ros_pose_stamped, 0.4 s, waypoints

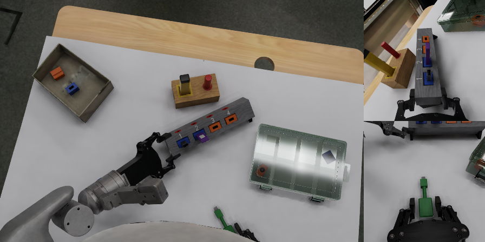R 133 -93 16, 68 55 -47, 63 -78 0, 36. L 296 76 42, 72 -60 -36, -69 -52 -50, 44. Camera 134 17 944, 24 4 -97, 18 -98 0
right_pose: {position: {x: 0.1327, y: -0.0925, z: 0.0157}, orientation: {x: -0.808, y: -0.288, z: -0.484, w: 0.171}}
right_gripper: {position: 0.0356}
left_pose: {position: {x: 0.2959, y: 0.0761, z: 0.0419}, orientation: {x: 0.667, y: -0.487, z: 0.562, w: 0.037}}
left_gripper: {position: 0.0440}

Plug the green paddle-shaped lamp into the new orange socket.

right_pose: {position: {x: 0.1373, y: -0.0901, z: 0.0148}, orientation: {x: -0.807, y: -0.289, z: -0.486, w: 0.170}}
right_gripper: {position: 0.0292}
left_pose: {position: {x: 0.2957, y: 0.0758, z: 0.0419}, orientation: {x: 0.667, y: -0.487, z: 0.563, w: 0.037}}
left_gripper: {position: 0.0000}
